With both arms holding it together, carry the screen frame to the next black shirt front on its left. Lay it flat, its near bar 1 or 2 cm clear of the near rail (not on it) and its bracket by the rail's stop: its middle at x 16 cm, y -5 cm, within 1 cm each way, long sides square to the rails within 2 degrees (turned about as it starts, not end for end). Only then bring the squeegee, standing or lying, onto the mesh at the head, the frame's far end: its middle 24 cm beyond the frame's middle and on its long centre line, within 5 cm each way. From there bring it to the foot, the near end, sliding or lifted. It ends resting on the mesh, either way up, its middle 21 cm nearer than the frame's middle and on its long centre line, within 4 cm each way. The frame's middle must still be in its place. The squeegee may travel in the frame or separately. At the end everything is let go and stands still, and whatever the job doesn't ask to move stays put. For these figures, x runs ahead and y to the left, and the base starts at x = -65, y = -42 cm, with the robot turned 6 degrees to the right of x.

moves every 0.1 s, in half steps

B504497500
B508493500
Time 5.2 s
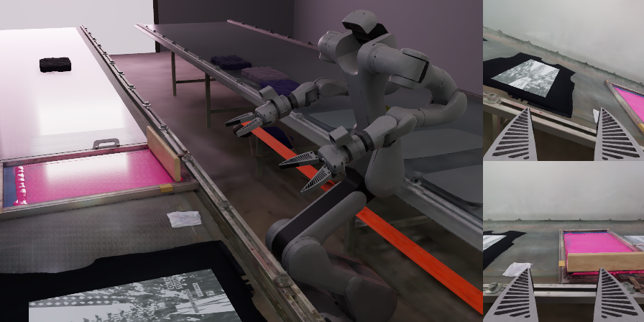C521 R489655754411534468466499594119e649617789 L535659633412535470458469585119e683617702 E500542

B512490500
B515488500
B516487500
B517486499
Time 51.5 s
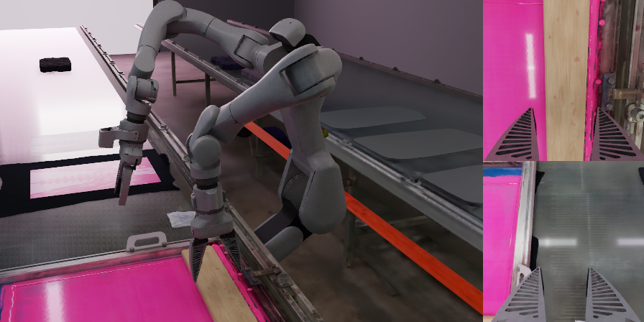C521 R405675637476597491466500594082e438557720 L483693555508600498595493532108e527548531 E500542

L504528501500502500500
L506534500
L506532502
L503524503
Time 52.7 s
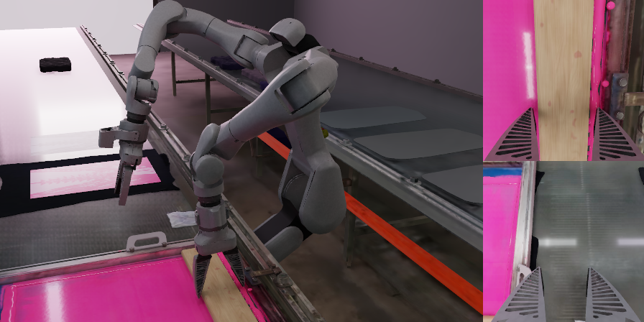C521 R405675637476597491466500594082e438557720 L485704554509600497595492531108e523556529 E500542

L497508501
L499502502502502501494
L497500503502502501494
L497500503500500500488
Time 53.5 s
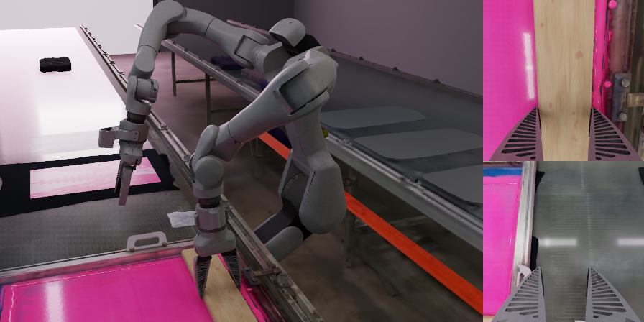C521 R405675637476597491466500594082e438557720 L485705554509600498595492531091e523557529 E500542

L499500502500500500494
L500500500500500500494
L502500501500500500494e508506496
L499500502500500500504
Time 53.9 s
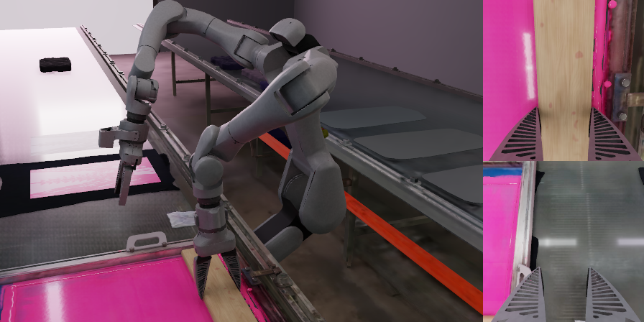C521 R405675637476597491466500594082e438557720 L484705554509600498595492531091e523557529 E500542

hold
hold
hold
L496490501
L488482498
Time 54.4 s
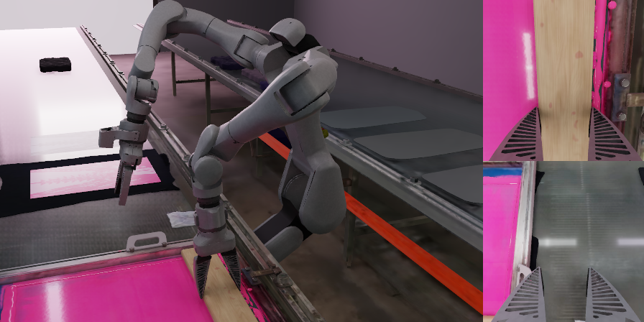C521 R405675637476597491466500594082e438557720 L484704554509600498595492531091e523557529 E500542

L467474492
L447470488499500504500
L424480480497500508500
L413490476499500508500
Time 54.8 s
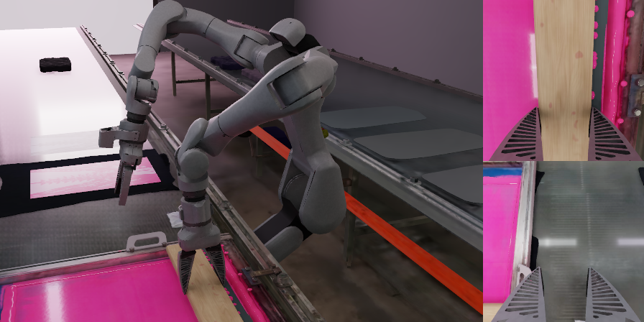C521 R405675637476597491466500594082e438557720 L472700551506600496595496531091e519554531 E500542

L407496469497500508500
L406498471498500506500
L404500470498502506500e461518514
L406502471497500508500e464524513
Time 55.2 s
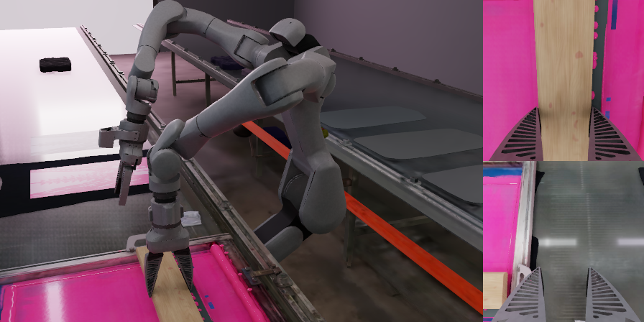C521 R405675637476597491466500594082e438557720 L451698544500600495595502531091e511556535 E500542

L410506468497500508500
L407502469497500508500
L401496469496500511500
L403496470495502513500
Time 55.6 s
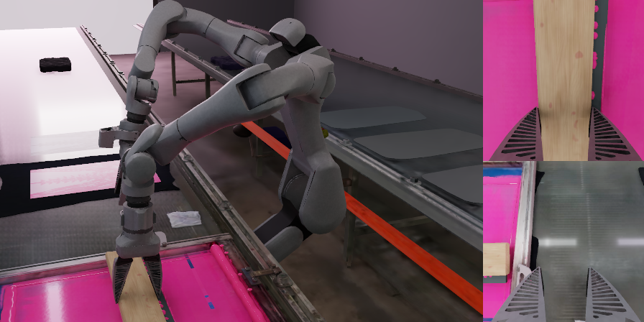C521 R405675637476597491466500594082e438557720 L432698537493599492594509532091e503559539 E500542

L401496469495502513500
L396494470495502515500
L396492470492502516500e473532516
L399492468491500518500e476536515
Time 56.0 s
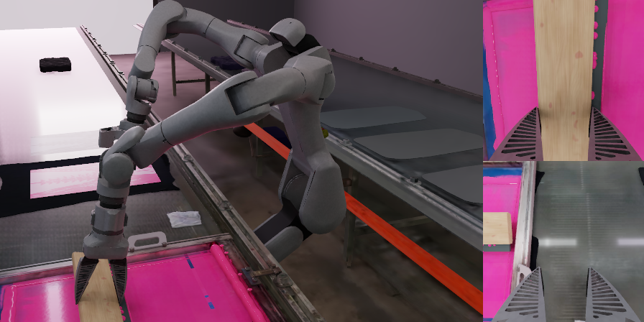C521 R405675637476597491466500594082e438557720 L410696530481597488593522531091e496564543 E500542

L411500469494500517500
L405496468491502518500
L396488470490502522500
L398490470490502522500
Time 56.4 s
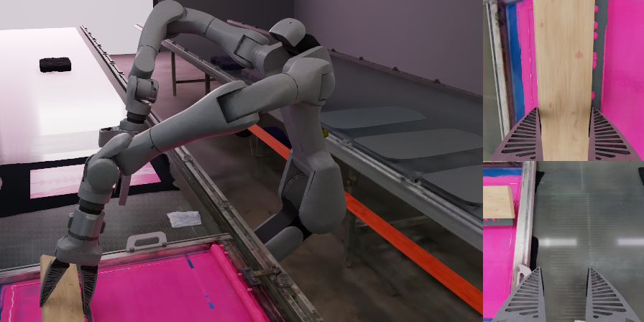C521 R405675637476597491466500594082e438557720 L390695523468593482589536529091e490570548 E500542

L404490470493500521500
L409490474493500519500
L427494478493502514500
L440496485493502513500e479536529
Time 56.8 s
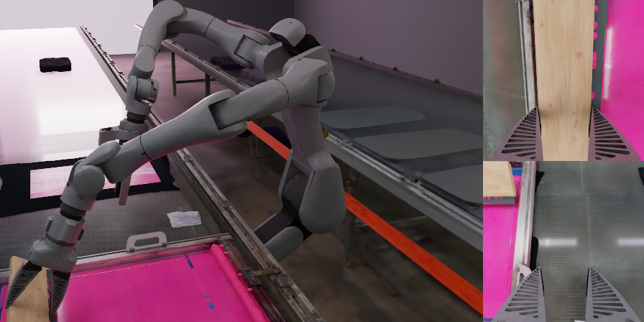C521 R405675637476597491466500594082e438557720 L374693517457587478583548527091e484577555 E500542

L458502492497502509500e486532523
L479514495
L486514497
L489514502
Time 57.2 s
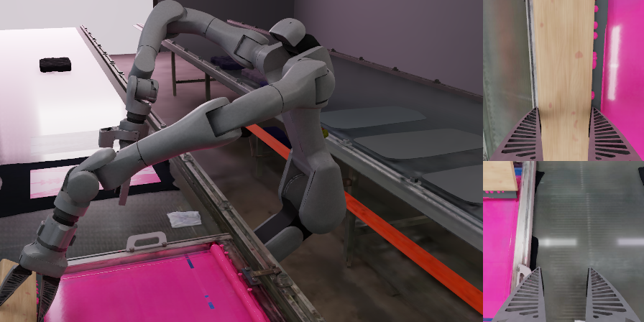C521 R405675637476597491466500594082e438557720 L369695516454586477582551526091e481582560 E500542

L492518504
L493516502
L495510502
L499504504
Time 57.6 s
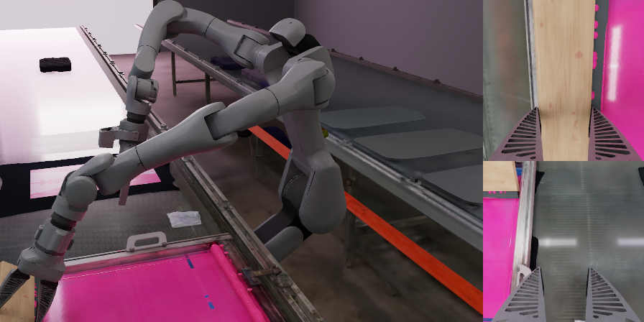C521 R405675637476597491466500594082e438557720 L367697515454586477582551526091e479586564 E500542

hold
hold
hold
hold
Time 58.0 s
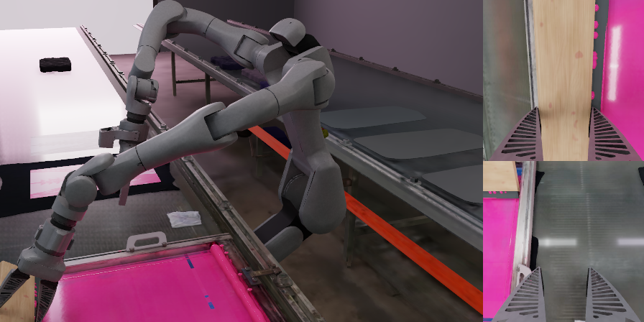C521 R405675637476597491466500594082e438557720 L367697516454586477582551526090e479585564 E500542

hold
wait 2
L509498503
L519496507501500498500
L537492509504500495500
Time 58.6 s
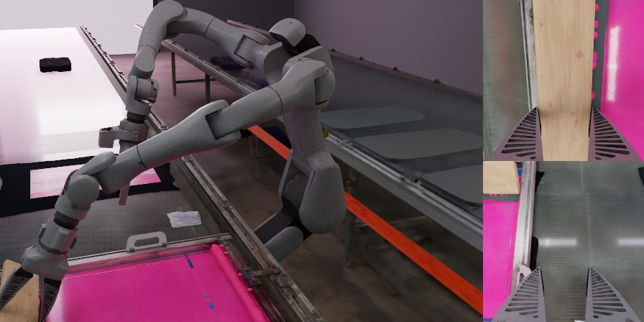C521 R405675637476597491466500594082e438557720 L370697518455587478583550526091e481583559 E500542

L548488508506498494500
L554488509506498494500
L556486509505498493500
L564490512504498489500
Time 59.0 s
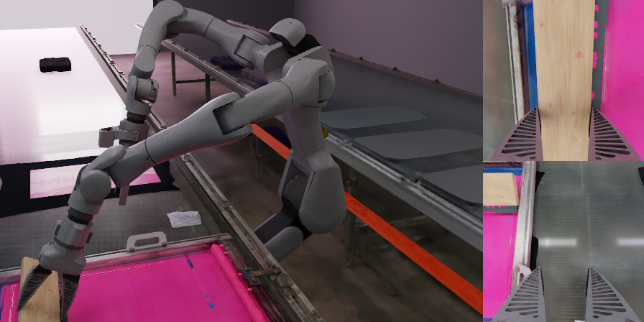C521 R405675637476597491466500594082e438557720 L382697522461590482586543528091e488576550 E500542

L567494513505498485500
L568496518505498485500
L568496518505498487500e532484471
L570496518505498487500e534488470
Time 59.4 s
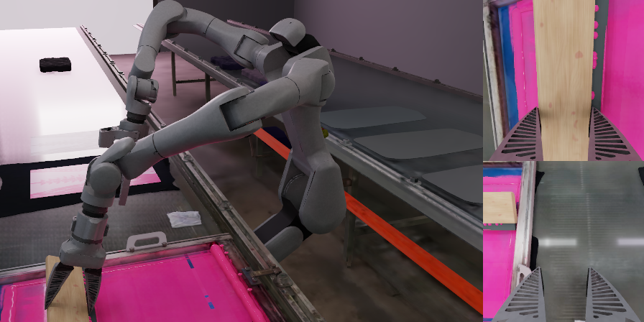C521 R405675637476597491466500594082e438557720 L397698527472595486590531529090e493572544 E500542

L573500515505498485500
L572502517505498485500
L570498518505498487500
L571498521505498487500
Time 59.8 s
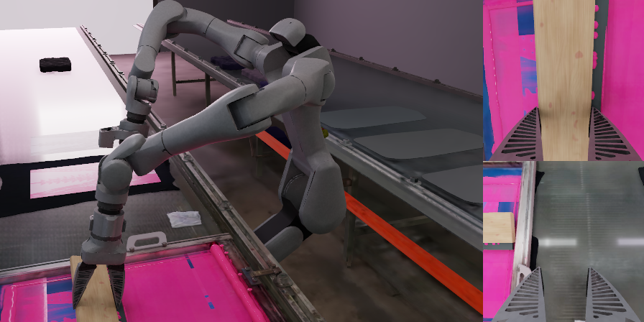C521 R405675637476597491466500594082e438557720 L412700532483598489593520531090e498569540 E500542

L571498521505498487500
L571498521505500487500
L571498521504500489500
L569498520504498489500e533500478
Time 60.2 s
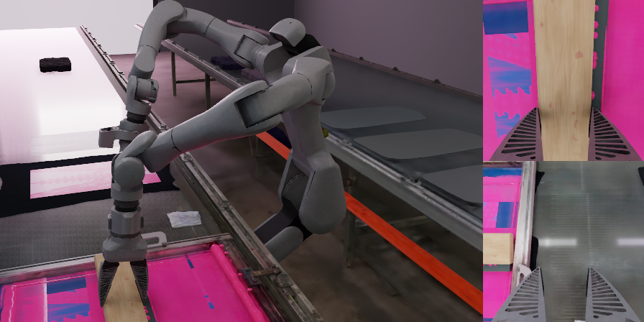C521 R405675637476597491466500594082e438557720 L427700537492599492595510531090e503567537 E500542

L571498521504498489500e535504479
L576504520503498491500
L577504521503498491500
L572500519503498491500
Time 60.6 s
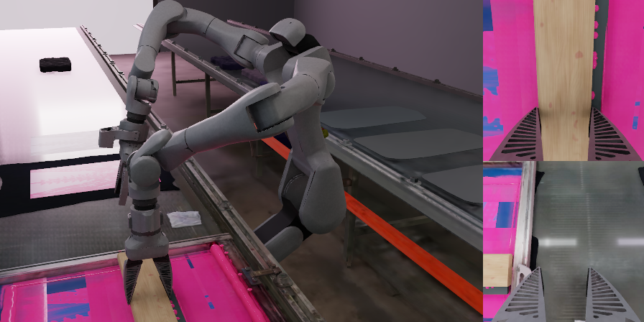C521 R405675637476597491466500594082e438557720 L442701542500600495595502531090e509567533 E500542

L571498521503498492500
L573498522503498492500
L571498521503500492500
L562498518503500492500
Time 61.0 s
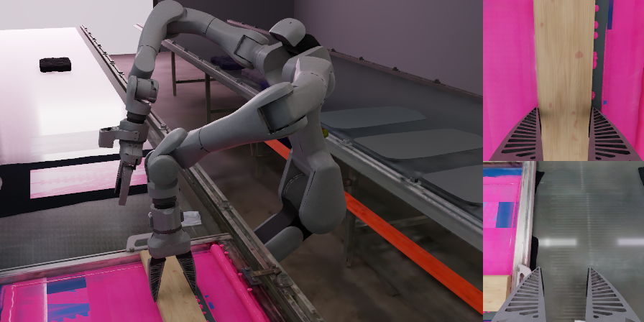C521 R405675637476597491466500594082e438557720 L458702547506600497595495531090e515567530 E500542

L552498516
L537498509501498498500
L528500506
L518504502498498499500
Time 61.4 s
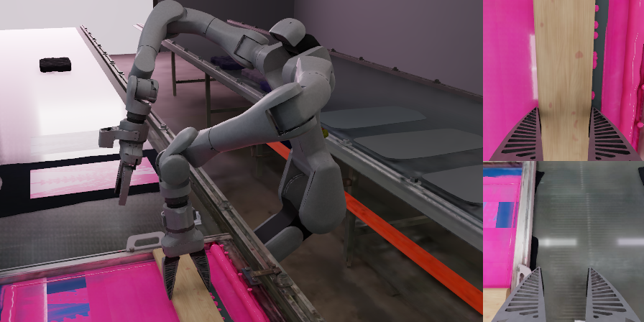C521 R405675637476597491466500594082e438557720 L465702550508600498595493532090e519567528 E500542

L515506501
L512508502
L516510503
L511506500
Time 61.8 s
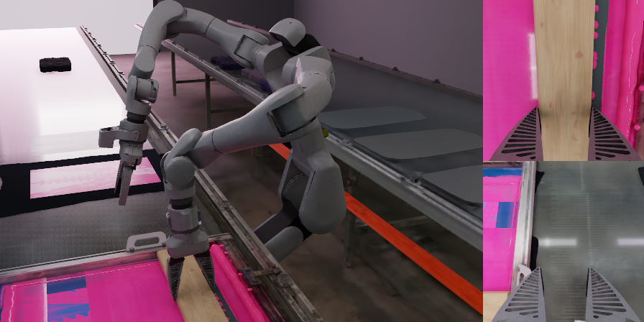C521 R405675637476597491466500594082e438557720 L468704551509600498595492532090e520568528 E500542

L503500497
L498498495
hold
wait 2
L499500497500500500514
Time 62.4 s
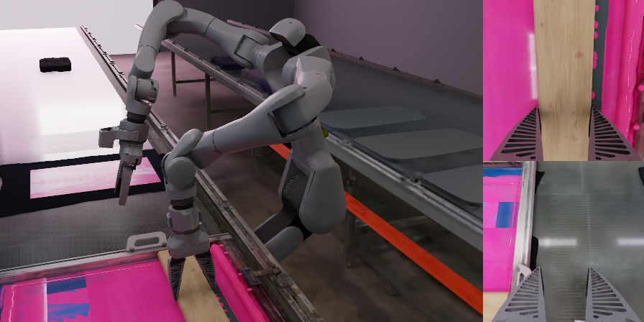C521 R405675637476597491466500594082e438557720 L468704551509600498594492532092e520568528 E500542

L499500497500500500514
L500500500500500500510
hold
hold
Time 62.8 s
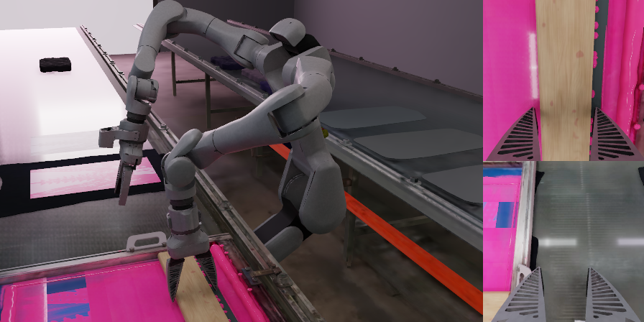C521 R405675637476597491466500594082e438557720 L468704550509600498594493532102e521567528 E500542

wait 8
L500484500
L500470500
L498442499
L499420497
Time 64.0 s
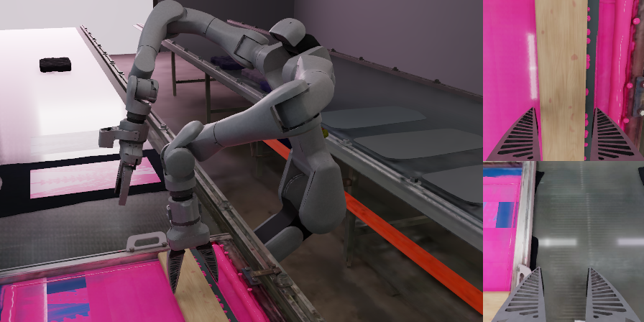C521 R405675637476597491466500594082e438557720 L469696551510600498595491531102e523564528 E500542

L494410494
L494408494
L494428494
L493450495
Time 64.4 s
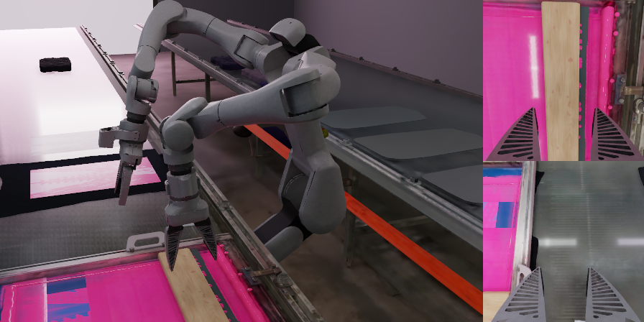C521 R405675637476597491466500594082e438557720 L468681551509600498595492531102e528557528 E500542

L497476497e504470508
L499490497e500476506
L487488495
L492496497
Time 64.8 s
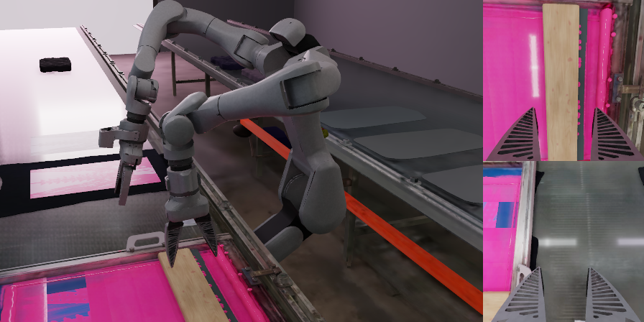C521 R405675637476597491466500594082e438557720 L469679550509600498594492532102e528554528 E500542

hold
hold
hold
hold
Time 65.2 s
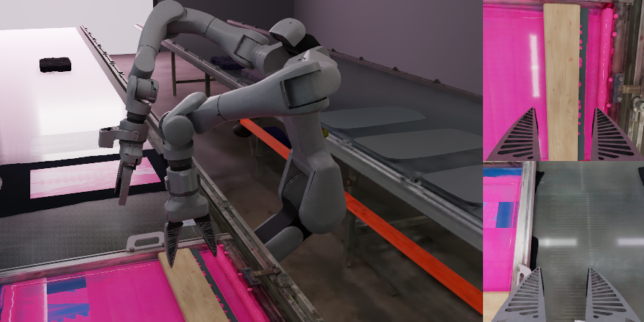C521 R405675637476597491466500594082e438557720 L468679550509600498594492532102e528554528 E500542

hold
hold
hold
hold
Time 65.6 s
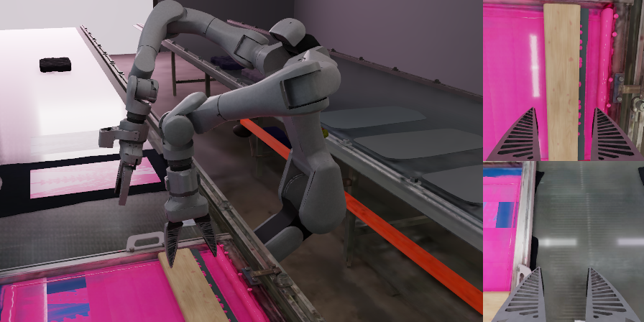C521 R405675637476597491466500594082e438557720 L468679550509600498594492532102e528554528 E500542

hold
hold
hold
hold
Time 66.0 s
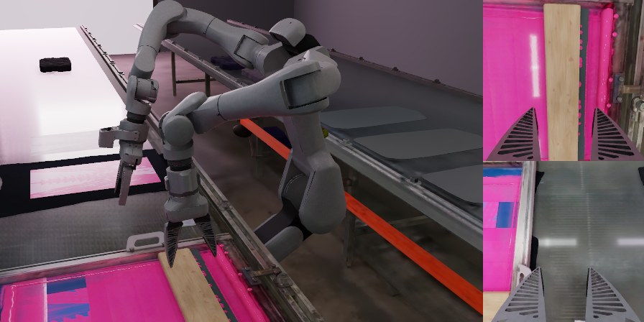C521 R405675637476597491466500594082e438557720 L468679550509600498594492532102e528554528 E500542

done
